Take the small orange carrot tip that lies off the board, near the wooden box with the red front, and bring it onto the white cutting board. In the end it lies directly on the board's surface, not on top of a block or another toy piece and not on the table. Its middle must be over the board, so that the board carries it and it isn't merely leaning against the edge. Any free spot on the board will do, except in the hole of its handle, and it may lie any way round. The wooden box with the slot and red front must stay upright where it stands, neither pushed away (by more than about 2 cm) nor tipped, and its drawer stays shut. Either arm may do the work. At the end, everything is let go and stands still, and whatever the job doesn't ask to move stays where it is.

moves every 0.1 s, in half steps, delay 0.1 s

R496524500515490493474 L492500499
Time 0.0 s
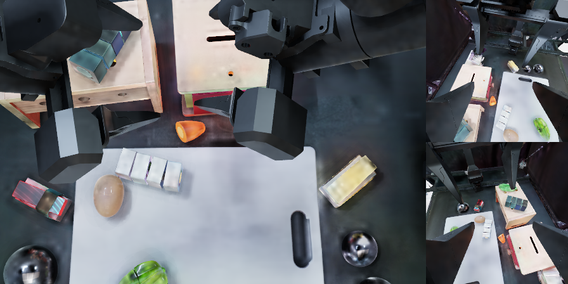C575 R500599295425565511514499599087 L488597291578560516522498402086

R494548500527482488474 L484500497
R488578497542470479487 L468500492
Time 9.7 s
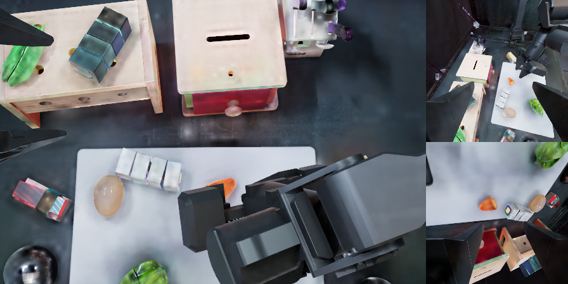C575 R508649273458587526410464475059 L468597287578560516522498402086

hold
hold
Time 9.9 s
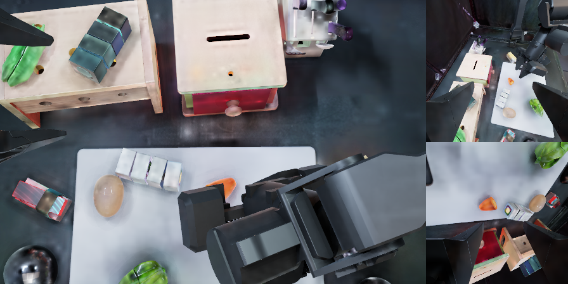C575 R508649273458587526410464475059 L468597287578560516522498402086

done
